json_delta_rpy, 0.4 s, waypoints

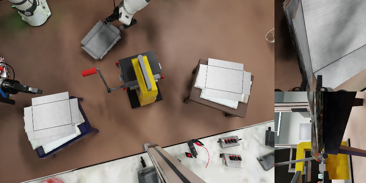R 564 -498 171, 39 92 0, 0 0 -100, 31. L 186 -75 66, -20 -64 -74, 51 -71 48, 13. Camera 872 -43 1078, -20 5 -98, 23 97 0

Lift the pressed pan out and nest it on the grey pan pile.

{"right": {"position": {"x": 41.0, "y": 2.0, "z": -0.9}, "rotation": {"roll": -0.2, "pitch": 0.0, "yaw": 0.5}}, "left": {"position": {"x": 1.1, "y": 8.1, "z": 7.6}, "rotation": {"roll": 0.0, "pitch": 0.1, "yaw": 0.0}, "grip": 0.18}}
